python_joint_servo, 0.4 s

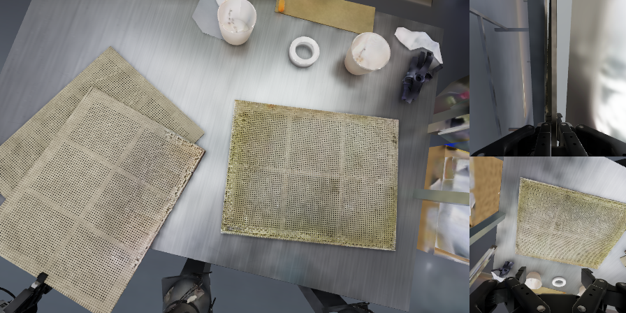R joints 44 -127 110 -95 -71 -41, 372 -228 423, 47 13 -87, -29 96 -2, 88. L joints 174 -37 87 -51 -150 -91, 4 750 16, 95 -31 0, 0 0 100, 9. Camera 435 231 686, 12 -2 -99, 20 -98 4
right.servo_j([0.776, -2.223, 1.924, -1.660, -1.231, -0.717])
right.gripper.move(0.088)
left.servo_j([3.044, -0.643, 1.525, -0.891, -2.626, -1.580])
left.gripper.move(0.009)

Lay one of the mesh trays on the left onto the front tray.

left.servo_j([3.049, -0.639, 1.521, -0.893, -2.621, -1.580])
left.gripper.move(0.031)
